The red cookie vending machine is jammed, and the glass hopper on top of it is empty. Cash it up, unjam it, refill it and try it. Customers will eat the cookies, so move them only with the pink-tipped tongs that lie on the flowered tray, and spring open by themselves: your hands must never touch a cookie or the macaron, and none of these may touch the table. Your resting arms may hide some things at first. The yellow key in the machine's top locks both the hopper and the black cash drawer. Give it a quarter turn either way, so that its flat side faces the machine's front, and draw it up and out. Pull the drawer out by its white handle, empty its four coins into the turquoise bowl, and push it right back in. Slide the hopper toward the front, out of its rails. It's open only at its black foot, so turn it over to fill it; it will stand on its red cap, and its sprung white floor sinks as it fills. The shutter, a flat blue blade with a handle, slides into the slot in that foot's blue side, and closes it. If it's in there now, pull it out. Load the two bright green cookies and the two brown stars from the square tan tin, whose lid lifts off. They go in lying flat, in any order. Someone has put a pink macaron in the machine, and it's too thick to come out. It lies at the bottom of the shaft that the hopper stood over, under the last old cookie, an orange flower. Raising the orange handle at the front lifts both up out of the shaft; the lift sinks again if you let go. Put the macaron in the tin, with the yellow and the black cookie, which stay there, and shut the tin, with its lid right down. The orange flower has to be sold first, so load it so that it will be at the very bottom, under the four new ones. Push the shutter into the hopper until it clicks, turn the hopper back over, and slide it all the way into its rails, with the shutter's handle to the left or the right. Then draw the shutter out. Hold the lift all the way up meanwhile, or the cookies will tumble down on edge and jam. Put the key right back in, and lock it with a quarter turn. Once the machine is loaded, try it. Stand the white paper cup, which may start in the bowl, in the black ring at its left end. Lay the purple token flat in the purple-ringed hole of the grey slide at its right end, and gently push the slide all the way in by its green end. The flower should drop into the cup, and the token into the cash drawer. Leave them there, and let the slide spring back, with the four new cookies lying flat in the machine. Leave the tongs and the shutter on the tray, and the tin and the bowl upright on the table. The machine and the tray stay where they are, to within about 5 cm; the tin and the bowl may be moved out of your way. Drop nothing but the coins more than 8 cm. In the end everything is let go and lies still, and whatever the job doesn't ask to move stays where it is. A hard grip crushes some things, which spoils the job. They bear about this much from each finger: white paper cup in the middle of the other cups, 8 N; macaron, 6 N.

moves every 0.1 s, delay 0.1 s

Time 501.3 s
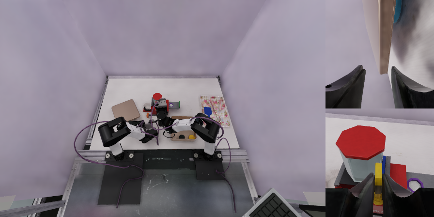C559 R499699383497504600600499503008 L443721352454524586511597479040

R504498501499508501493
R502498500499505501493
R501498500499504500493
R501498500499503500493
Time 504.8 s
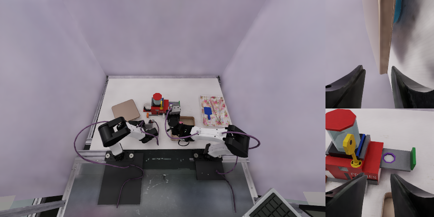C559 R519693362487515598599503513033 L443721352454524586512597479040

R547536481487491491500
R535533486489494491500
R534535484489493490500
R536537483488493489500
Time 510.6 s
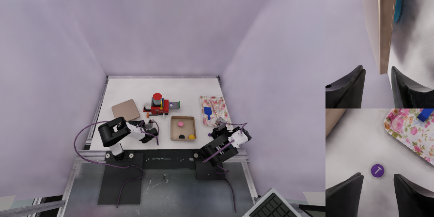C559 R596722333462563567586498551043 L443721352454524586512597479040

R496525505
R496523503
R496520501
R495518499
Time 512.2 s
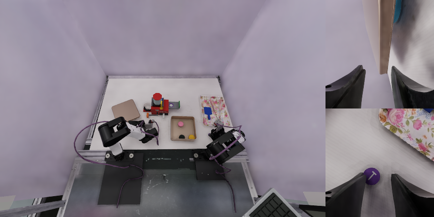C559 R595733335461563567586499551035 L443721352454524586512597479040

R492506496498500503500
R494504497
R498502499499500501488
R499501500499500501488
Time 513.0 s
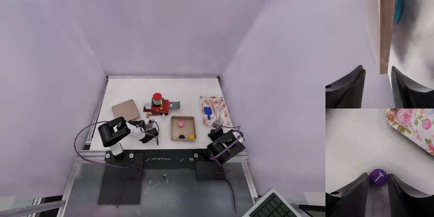C559 R593735334459563566586502551025 L443721352454524586512597479040

R501500499500500499486
R501500499500500499486
R501500499500500499487
R501500500500500499488
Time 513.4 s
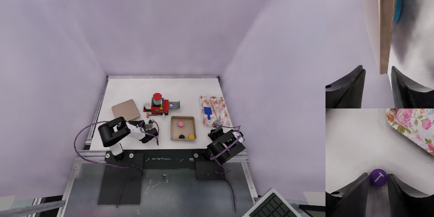C559 R593735334459563566586502551025 L443721352454524586512597479040

R501500500500500499488
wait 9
R499498499
R498494498
R497490498499500501490
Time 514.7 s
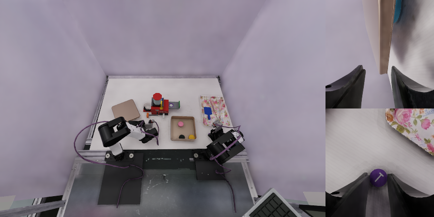C559 R593734334460563566586500551025 L443721352454524586512597479040

R496486497
R496477497498500503490
R497467498498500503490
R497460503
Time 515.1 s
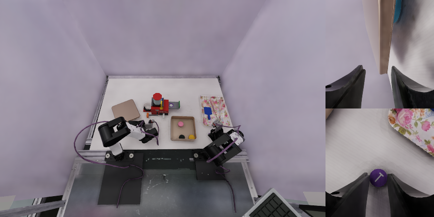C559 R593730334460563566586500551025 L443721352454524586512597479040

R494459506498500503490
R482465514498497504490
R474470520497495505490
R469473525497493504490
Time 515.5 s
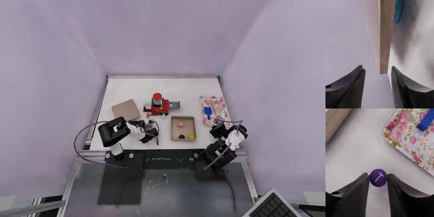C559 R588719337456563564582500557025 L443721352454524586512597479040

R482480520498498503490
R486480525500498501490
R486481529502496500490
R478478535503491498490
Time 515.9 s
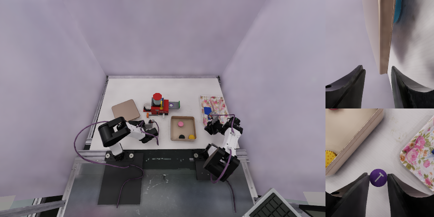C559 R579716342448564557577505564025 L443721352454524586512597479040

R484480532504493498490
R484483533504494498490
R482485535504494498490
R473485538505489498490
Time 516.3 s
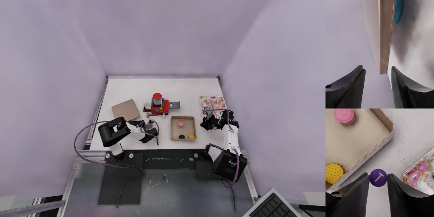C559 R571713348442565549568506573025 L443721352454524586512597479040

R480484535506492498490
R480485536506493499490
R477485537506492499490
R469485540506488499490
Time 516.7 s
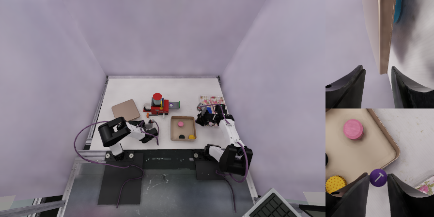C559 R562711354436565541559506581025 L443721352454524586512597479040

R477486535506491499490
R477486535506491500490
R475485536506490500490
R467485539506486500490
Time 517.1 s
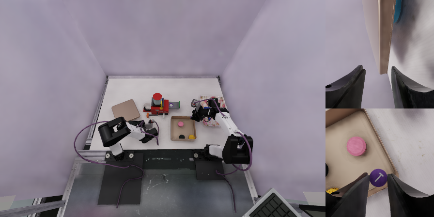C559 R553710361432565533548506587025 L443721352454524586512597479040

R463486541506485500490
R462487540506485500490
R462486540506484501490
R461489539506483501490
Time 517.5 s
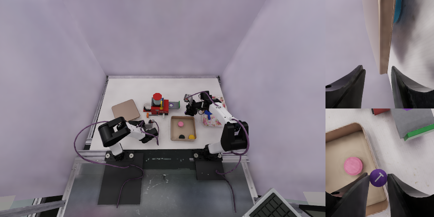C559 R542708372428565522534506594025 L443721352454524586512597479040

R462493536504483502490
R461497531503483502490
R461500529502483503490
R462502528502483503490
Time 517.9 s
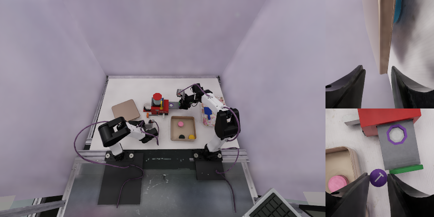C559 R531709383426566513521504598025 L443721352454524586512597479040

R465503526502484503490
R470502521502487503490
R476503516502490504490
R481503512502492504490
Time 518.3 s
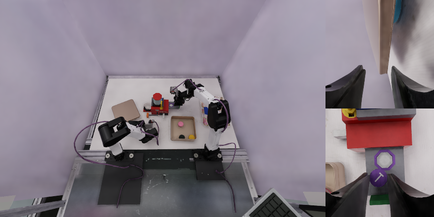C559 R522712390425566504509504600025 L443721352454524586512597479040

R484503511503494504490
R488501509503495504490
R489501506503496504490
R490500507503497504490
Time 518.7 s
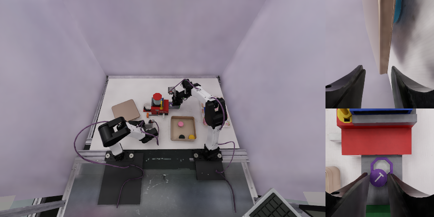C559 R520714391425566502506505600025 L443721352454524586512597479040

R490502508503497504490
R490504508503497504490
R491507506503497504490
R492507505502497504490
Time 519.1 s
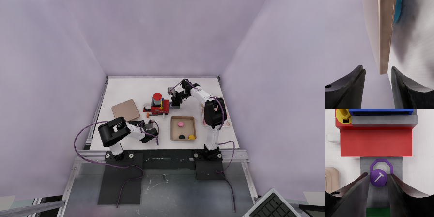C559 R519716391425566502506504600025 L443721352454524586512597479040

R493505504502497504490
R493505503501498504490
R494504502501498504490
R494503502501498504490
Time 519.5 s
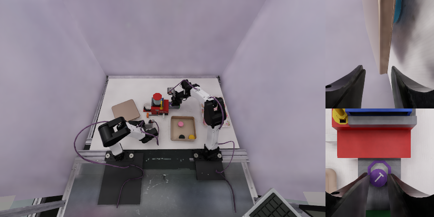C559 R519716392425566502506503600025 L443721352454524586512597479040

R494502502501497504490
R493501503501497504490
R494501502501498503490
R496501502
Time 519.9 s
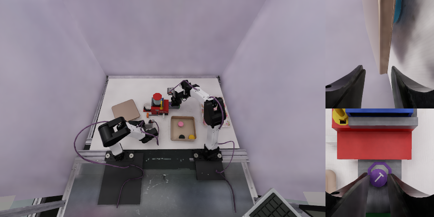C559 R518717392424565501505504600025 L443721352454524586512597479040

R497498502
R499497501
R500498501
R500499500
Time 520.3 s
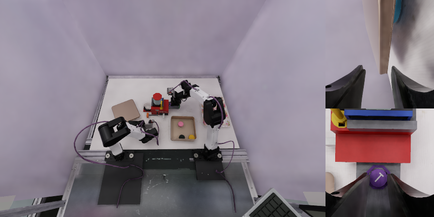C559 R517717392423563501504503600025 L443721352454524586512597479040

hold
R500500500
R500501501
R501502501
R501503501
R501503500
R501504500
R502504500
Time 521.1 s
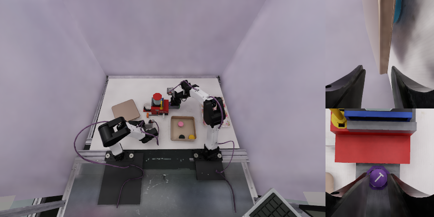C559 R517717393423563501504502600025 L443721352454524586512597479040

R502505499
R502505499
R502505498
R502504498
R502503499
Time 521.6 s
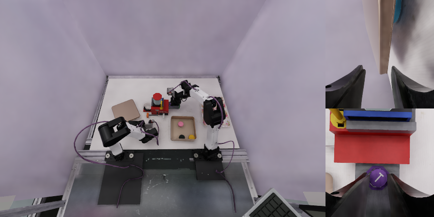C559 R517718392423563501503502600025 L443721352454524586512597479040

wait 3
R501502501
R501503501
R501505501
R501505501
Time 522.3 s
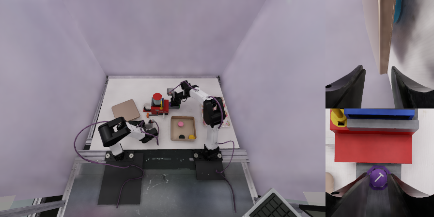C559 R517718392423563501503503600025 L443721352454524586512597479040

R501505501
R501505501
R501504501
R501503500
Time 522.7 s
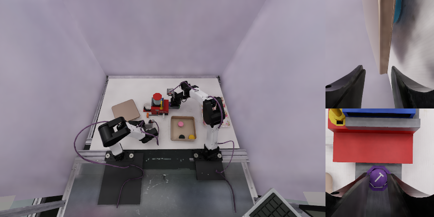C559 R517719392423563501503503600025 L443721352454524586512597479040

R502503500500500500509
R502503500
R502503500
R502503500
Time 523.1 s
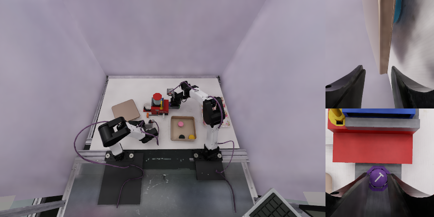C559 R517719392422563501503502600025 L443721352454524586512597479040

R502503500
R502503500500500499514
R502503500500501499510
R503503500500501498507
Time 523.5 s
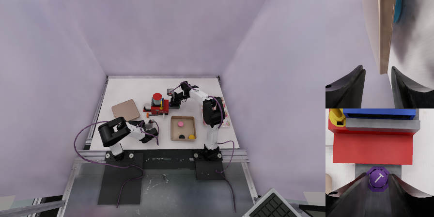C559 R516719392422562501502502600036 L443721352454524586512597479040

R503503501
R504503500499501497500
R504503500499501497500
R504503500499501497500
R504503500499501497500
R503503499
R506498498
R509493496
R513486496498500498500
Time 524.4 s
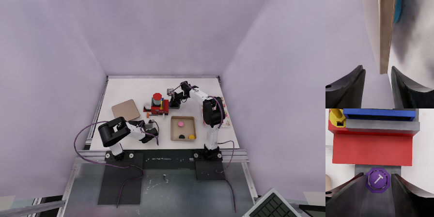C559 R516719392421562501502501600035 L443721352454524586512597479040

R515480495
R517474496
R517469498
R511468501502500503500
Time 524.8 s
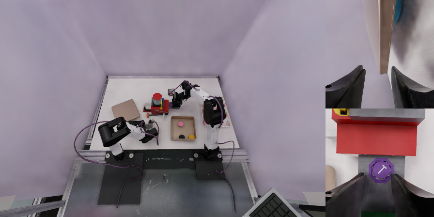C559 R522719391425566498503506600035 L443721352454524586512597479040

R504466503504500504500
R498467505506499506500
R495467506507499506500
R494467507507499507500
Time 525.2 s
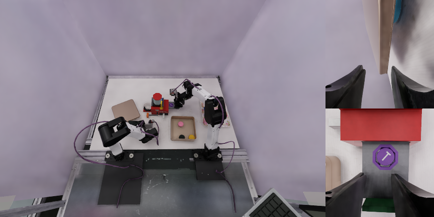C559 R525719390427568497504509600035 L443721352454524586512597479040

R493467508508499507500
R493467508508499507500
R493467509508499507500
R493468508507499507500
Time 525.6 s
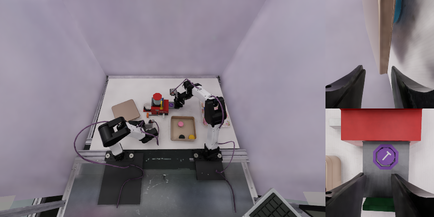C559 R524717390427568498504507600035 L443721352454524586512597479040

R494475505505499506500
R495487500502499505500
R496499497499499503500
R498505497
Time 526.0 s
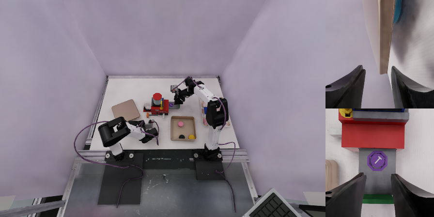C559 R523709392423564502503501600035 L443721352454524586512597479040

R499506498
R500507498
R500507499
R501507499
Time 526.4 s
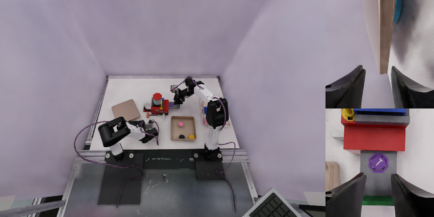C559 R523709392422563501503501600035 L443721352454524586512597479040

R501507499
R501507499
R500506500
R500504501
R500503501
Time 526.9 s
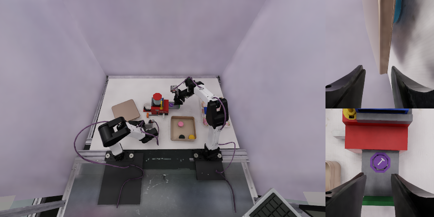C559 R523710392423563501503502600035 L443721352454524586512597479040

R500503501
R500503501
R500503501
R500503500
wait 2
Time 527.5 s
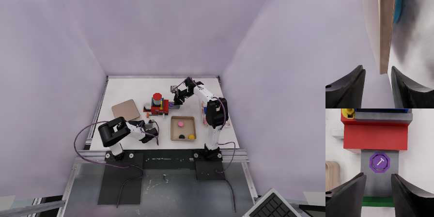C559 R523711392423563500503503600035 L443721352454524586512597479040

hold
R505497499501499502500
R510495498501498504500
R523492497501498507491
R533488496500498511491
R539488494500499512488
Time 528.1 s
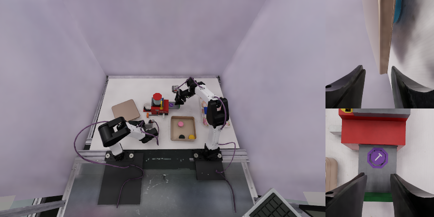C559 R528711393421561502503502600027 L443721352454524586512597479040

R539487493500499512494
R530495492500498509495
R522501492501497507500
R512510492500497505500
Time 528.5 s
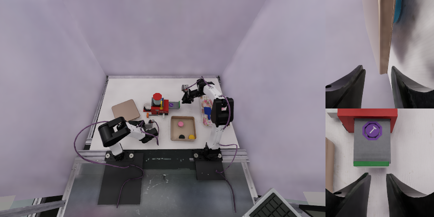C559 R541710395416555505506500600021 L443721352454524586512597479040

R506518492499498503500
R497521493497499503500
R493520496498500503500
R488511500
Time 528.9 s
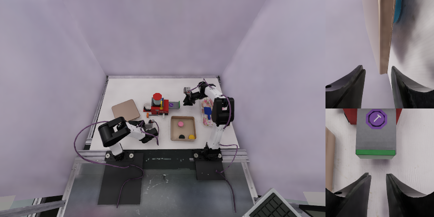C559 R542717392416554503504501600021 L443721352454524586512597479040

R485504500
R481499501
R477497499498499502500
R476495498498499502500
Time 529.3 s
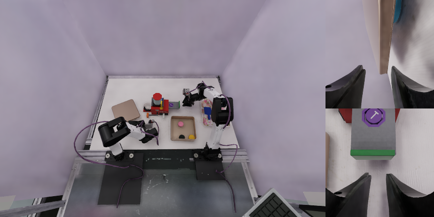C559 R540719393416554504505500600021 L443721352454524586512597479040

R477495498
R479495499
R479496499
R478497498
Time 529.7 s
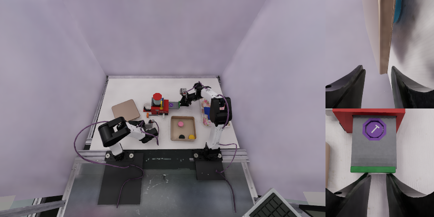C559 R535719393415553504505502600021 L443721352454524586512597479040

R476496498
R479496498
R481496498
R482496498
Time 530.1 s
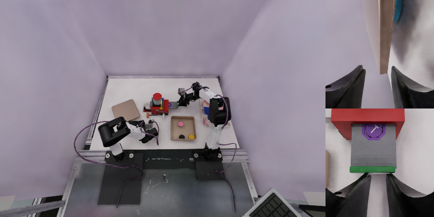C559 R532719394415553504506502600021 L443721352454524586512597479040

R482496497
R483496497
R482496497
R482496496
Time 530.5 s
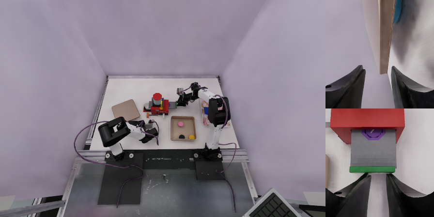C559 R529720394415553504506503600021 L443721352454524586512597479040

R484495496
R486495496
R489495496
R490495496
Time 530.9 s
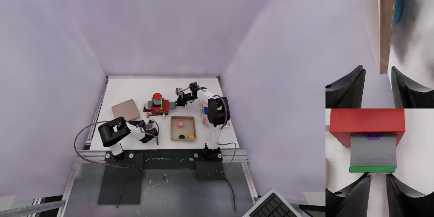C559 R528720394415553504506503600021 L443721352454524586512597479040

R490495496
R490495496
R491495496
R493495496
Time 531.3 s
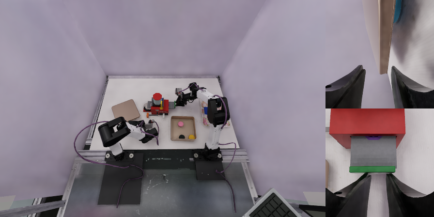C559 R526720394415553504505502600021 L443721352454524586512597479040

R496495496
R498494497
R500494499
R500494499
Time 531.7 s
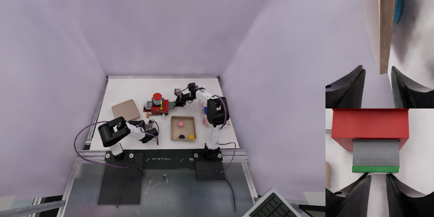C559 R525720393415553503505503600021 L443721352454524586512597479040

R500494500
R500494500
R500495500
R500497500
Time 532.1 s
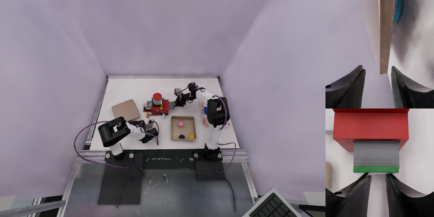C559 R525719393415553503505502600021 L443721352454524586512597479040

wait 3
R496499501
R493499501
R489499501
R485499502
